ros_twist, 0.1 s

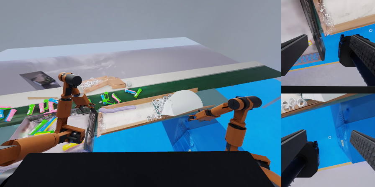R 374 -401 334, 27 2 -96, -3 -100 -3, 72. L 450 400 346, -1 1 -100, -2 -100 -1, 72. Base. Camera 58 -1 950, 70 -1 -72, -1 -100 0

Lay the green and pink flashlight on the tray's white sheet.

right_twist: {linear: {x: 0.000, y: 0.000, z: 0.000}, angular: {x: 0.00, y: 0.00, z: 0.00}}
right_gripper: {position: 0.072}
left_twist: {linear: {x: 0.000, y: 0.000, z: 0.000}, angular: {x: 0.00, y: 0.00, z: 0.00}}
left_gripper: {position: 0.072}
cmd_vel: {linear: {x: 0.049, y: 0.009}, angular: {z: -0.05}}
